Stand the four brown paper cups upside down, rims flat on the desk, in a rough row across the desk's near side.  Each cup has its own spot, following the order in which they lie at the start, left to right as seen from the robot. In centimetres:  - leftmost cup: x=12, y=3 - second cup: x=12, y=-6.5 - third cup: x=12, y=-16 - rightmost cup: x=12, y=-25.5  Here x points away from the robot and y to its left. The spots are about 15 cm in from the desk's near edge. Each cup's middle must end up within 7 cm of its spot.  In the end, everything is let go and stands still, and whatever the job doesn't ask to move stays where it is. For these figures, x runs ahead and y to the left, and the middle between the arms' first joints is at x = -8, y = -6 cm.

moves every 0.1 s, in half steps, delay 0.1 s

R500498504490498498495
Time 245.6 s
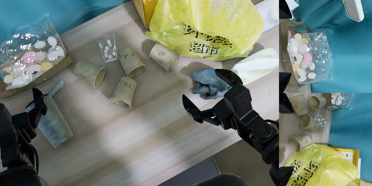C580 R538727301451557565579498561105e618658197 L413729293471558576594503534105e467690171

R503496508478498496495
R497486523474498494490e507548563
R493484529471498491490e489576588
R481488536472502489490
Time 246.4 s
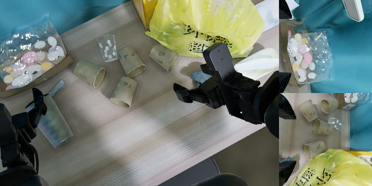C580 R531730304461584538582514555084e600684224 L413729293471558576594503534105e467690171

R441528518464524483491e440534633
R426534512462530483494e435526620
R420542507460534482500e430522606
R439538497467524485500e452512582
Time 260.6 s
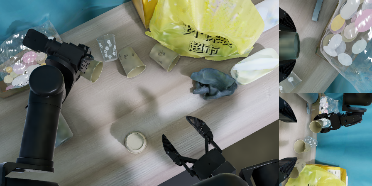C580 R523729271441529576579501561076e626668250 L454759320498599515544488589059e447674229

hold
hold
L504490484505504509500
L506480468513508516500
L519482447519512523500
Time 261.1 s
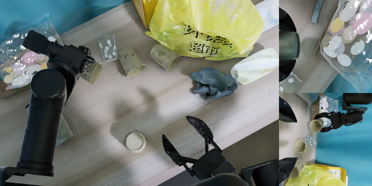C580 R523729271441529576579501561076e626668250 L454757317492598519547486587059e446677223

L522486434522514526500
L525496454512510513500e478516437
L521496452512510513500e479508444
L513484447520512525500
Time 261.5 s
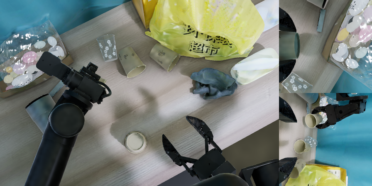C580 R523729271441529576579501561076e626668250 L456754307479592533556484582059e442683207

L521498452512510513500
L526502452512510513500
L511492444521512523500
L523504449510510513500
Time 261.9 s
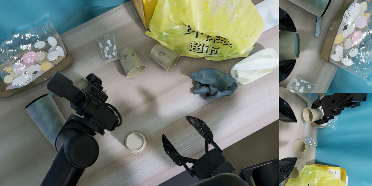C580 R523729271441529576579501561076e626668250 L458752297468583546564483575059e440684194

L522504451509508514500
L515492446521512523500
L523508449510510513500e510504444
L521510448509508514500e515504446
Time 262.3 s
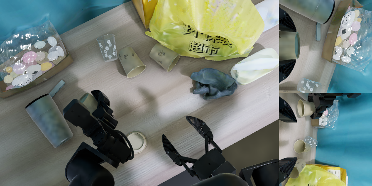C580 R523729271441529576579501561076e626668250 L461752286461572557571485568059e440685181

L516498444521510523500
L521512448510510513500
L517516447507510514500
L511504444518510524500
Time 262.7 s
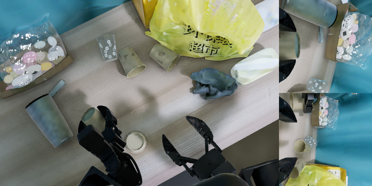C580 R523729271441529576579501561076e626668250 L463751279457560567577486562059e442685173

L517518447509508514500
L518522449509510514500
L513514445520512525500
Re504498491 L516524450509508516500e532502470
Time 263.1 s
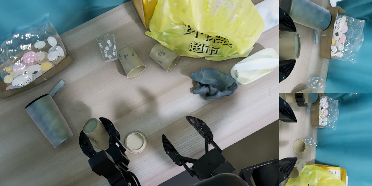C580 R523729271441529576579501561076e626668250 L465753268454544577583492555059e446685167

Re504498491 L516530459509508514500e539508479
L509526461521510523500
L511546457515512523507
L509546473510510519500
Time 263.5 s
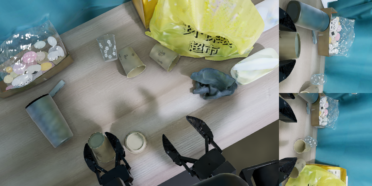C580 R523730271441529576579501561076e626668250 L468759260455529584588497548060e454687165

R489508517490502494500 L504526489506504511500
R479514537481502488500 L499510497
R471508557479504487500 L505510487
R468512565478504485500 L513516473
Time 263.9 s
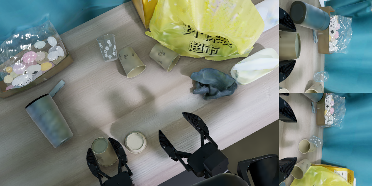C580 R520734276446543572580502559076e626667253 L469761259455523586589500546060e460689168

R472504549485502490500 L513516473
R472502549485502490500 L513520473
R471516555478504485500 L514522469
R472500554486504492500e484508519 L513520473
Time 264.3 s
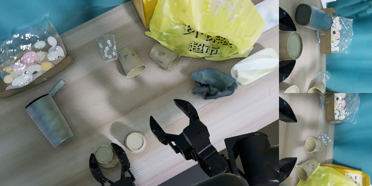C580 R515738286453560565582502557076e623668259 L472764254455523586588500547061e463689168

R470502553486504492500e477512519 L508512486
R470518553478504485500 L504510491
R471502555487502490500 L504510491
R470502559487504490500 L504508491496500500517
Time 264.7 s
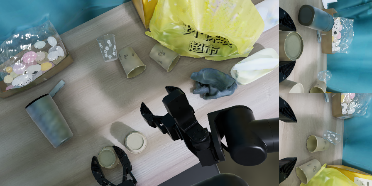C580 R509740295459571557583503556076e617671265 L472764253455523586588499547060e465689168

R473520558478504485500 L504506491496500500517
R473504558487504490500 L502502494498500499513
R476506561487504488500 L502478494500500500505
R471520557476504484500 L504456489
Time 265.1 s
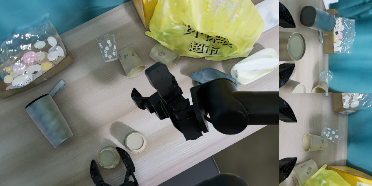C580 R504745303468584545584503554076e608674273 L472764251454525585588501547077e463688166

R474508561487506490500e441514528 L507462492
R478506556488504491500e445512523 L513456488501502498529
R479518541482504486500 L514440480500500500529
R474512559484506487500 L517434474501500498523
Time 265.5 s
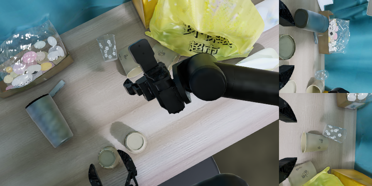C580 R499748312477591534586502551076e595676279 L474753248454525585588501547096e456685158

R475514552481504488500 L520436471501502498509e485470447
R481514548484504487500 L518446471e495472447
R484512541486504488500 L511458472
R488510530488504491500 L507468481
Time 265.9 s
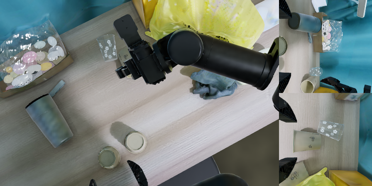C580 R495751320486597522587502550076e582675286 L477742243455525586589500546106e453680150

R493508523492502493500 L505472487
R496508516493502495500 L506474491
R496508511495502496500 L506478491e510486474
R496506509 L505484493e515488474
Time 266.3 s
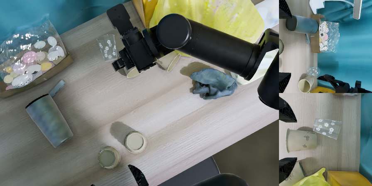C580 R494753324490598517588500548076e575673289 L478737241456524586589500545106e451677146

R495506507496500499500 L501488492
R497506507495500496500 L501486496
R497504507495502496500 L502486494
R497504507 L502486494
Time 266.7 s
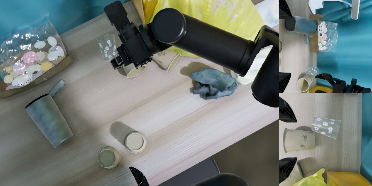C580 R493754325492599514588500548076e572672291 L479734240455525586589500546106e453675143

R500504504 L501492496e512492486
Re496492509 Le513496488
Re499492508
R505500504
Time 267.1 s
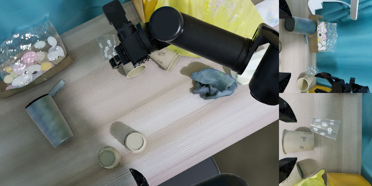C580 R492754325492599514588500548076e570671292 L479733239455525586589501546106e453674141

R503500503
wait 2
R500520506498498499500
R498540510
R498556510
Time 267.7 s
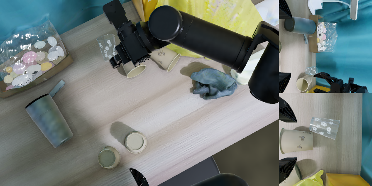C580 R492758326492599513587501548076e568670292 L479733239455525586589500546106e453674141

R497564507
R500560506
R500552506
R500538506
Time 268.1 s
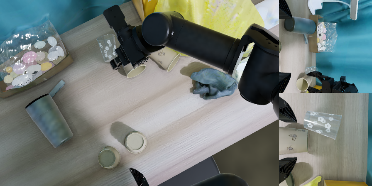C580 R491771328492599513587501549076e562670291 L479733239455525586589500546106e453674141

R500530504
R500516504501498498495
R499504502501498498495
R499498502500500500490
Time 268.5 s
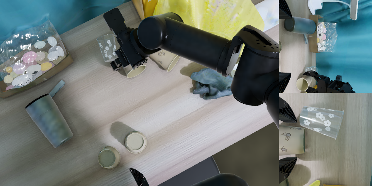C580 R491774328492599513587500549073e559670291 L479733239455525586589500546106e453674141

R502500501500500500490
R502500501500500500490
R502500501500500500490
R502500501500500500490
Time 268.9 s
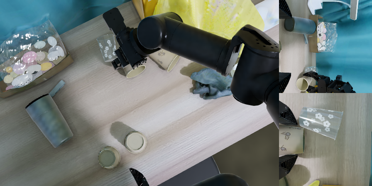C580 R491774328492599513587500549062e559670291 L479733239455525586589500546106e453674141

R502500501500500500490
R502500501500500500495
R500500500500500500495
R500478500500500500495
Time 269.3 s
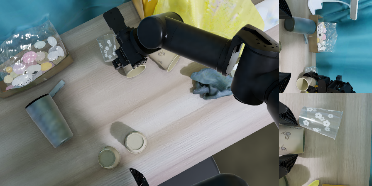C580 R491774329492599513587500549062e560670292 L479733239455525586589500546106e453674141

R500456500500500500505
R499430504
R497416501
R495446502
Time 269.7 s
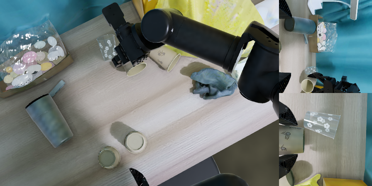C580 R491761328493599513587500549062e564669293 L479733239455525586589500546106e453674141

R497484503
hold
hold
hold
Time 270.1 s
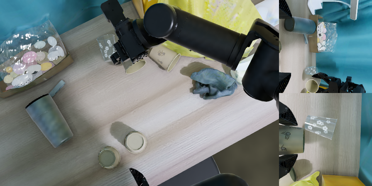C580 R491759328492599513587500549062e569670292 L479733239455525586589500546106e453674141

hold
R507490488511502504500
R512480475520502510500
R521482448526498517500
R527484438531498519500
R532492425529500518500
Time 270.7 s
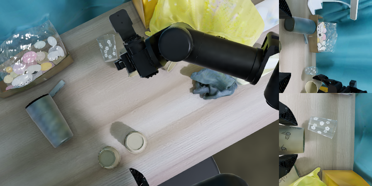C580 R495755323482593533588499548062e584675285 L479733239455525586589500546106e453674141

R531496422529500518500
R531500422529498518500
R533502418527498517500
R533508418527500517500e561510417
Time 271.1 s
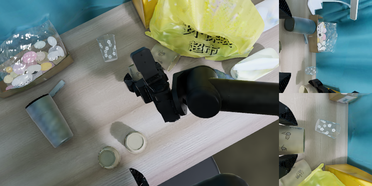C580 R502752310470576558588499547062e602678268 L479733239455525586589500546106e453674141

R533512418527500517500e550510412
R535518417528500516500
R538522420528500516500
R536530422526500515500
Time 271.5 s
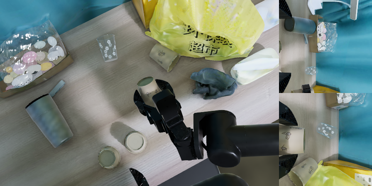C580 R507753298462557573588500547062e608680255 L479733239455525586589500546106e453674141

R534536425528500516500
R529542438528500516500
R526550446528500516500
R519548464525500512507
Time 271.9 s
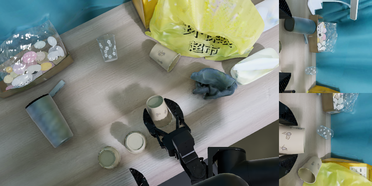C580 R513758287456533583588501547062e604684241 L479733239455525586589500546106e453674141

R513548477519500507500
R505526493511500504500
R500514500
R510520485
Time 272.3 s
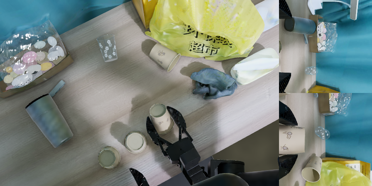C580 R514763284454523586588502547063e592689234 L479733239455525586589500546106e453674141

R519524469
R524532460
R523536459
R512522475
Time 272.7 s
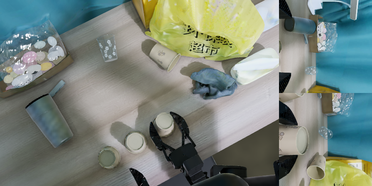C580 R517767278454522586588502547063e588690232 L479733239455525586589500546106e453674141

R504514489
R504510491498500495514
R506508491498500495513
R507476488499500497510
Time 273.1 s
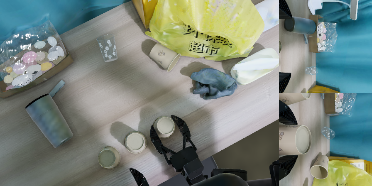C580 R518768276455524586589500546072e589689231 L479733239455525586589500546106e453674141

R504448489
R501412487
R499392491
R498428495
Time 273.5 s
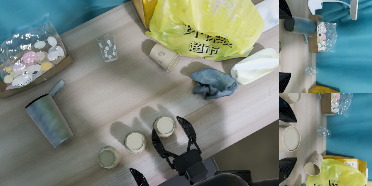C580 R519753275456525586589499546076e602685232 L479733239455525586589500546106e453674141

R498474495e518490492
R499498497e503498488
hold
R496498499
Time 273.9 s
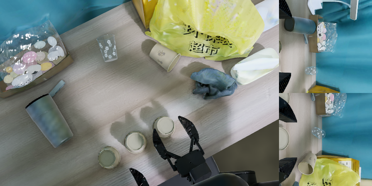C580 R519750275455525586589500546076e610681234 L479733239455525586589500546106e453674141

R496498499
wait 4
R498490510492498493500
R499482523485496483500
R500476543483494478500
R496476554480492475500
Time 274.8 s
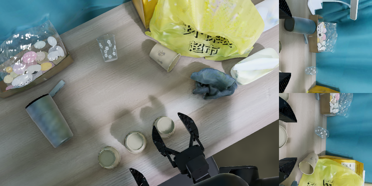C580 R519749280457541580586492550076e616677240 L479733239455525586589500546106e453674141

R493478562479492477500
R491478565479492477500
R492484568480492475500
R489482571482492476500
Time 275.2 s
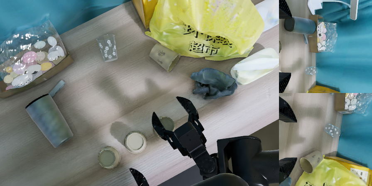C580 R519748291464563568581485557076e620673253 L479733239455525586589500546106e453674141

R489486571482492476500e486498552
R490486574482494476500e474504550
R492488574482494476500
R490490578484494476500
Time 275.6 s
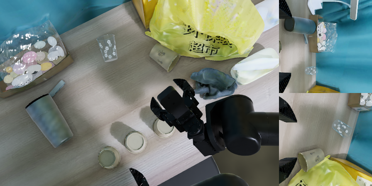C580 R518749301473578556574480564076e615673263 L479733239455525586589500546106e453674141

R492494579483494474500
R492498579483494474500
R492500579484494476500
R494502569485496477500
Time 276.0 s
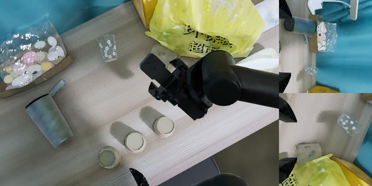C580 R518750314487590541566477572076e603675276 L479733239455525586589500546106e453674141

R495500550490498483500
R493504538490498487500
R498510532489496485500
R499508530491498486500
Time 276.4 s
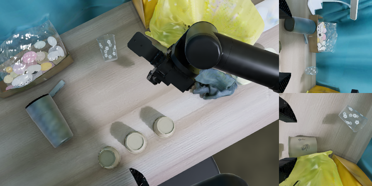C580 R517751321497594533561476575076e591674284 L479733239455525586589500546106e453674141

R499506525492498488500
R500504515494498493500e481478531
R498506510496498494500e487476532
R504510512497498492500
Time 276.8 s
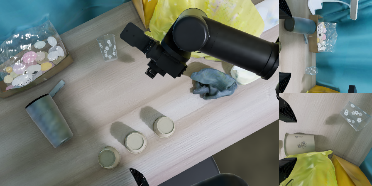C580 R517753325502596528558476578076e584671290 L479733239455525586589500546106e453674141

R502512512495498491500
R501512509495498491500
R501508509496500494500e482478523
R500504504e494480519
